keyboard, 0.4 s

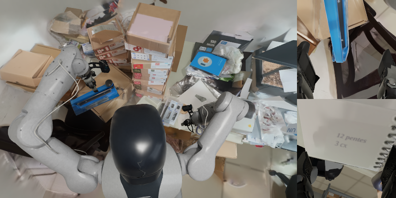R 284 1250 268, -16 99 3, 97 15 21, 99. L -315 829 401, 3 100 2, 44 1 -90, 85. Camera 1273, -1 94 35, 100 1 0

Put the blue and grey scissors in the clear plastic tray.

R> d31 r29 s11 i3 e7 l2 x12
